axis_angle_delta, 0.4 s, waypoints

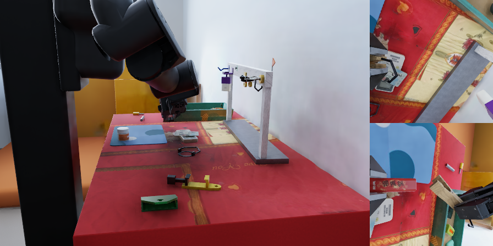R 183 -3 98, 0 84 -54, 99 7 10, 21. L 203 130 172, 49 -23 -84, 37 -82 44, 19. Camera 73 -1070 334, 15 96 -24, 99 -15 0

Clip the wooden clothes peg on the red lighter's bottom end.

right position: 3.3 -0.1 1.2; rotation: 0.86 0.04 -0.51 18.1; gripper: 0.0
left position: 3.2 -1.9 3.8; rotation: 0.04 -0.92 -0.39 17.2; gripper: 1.3
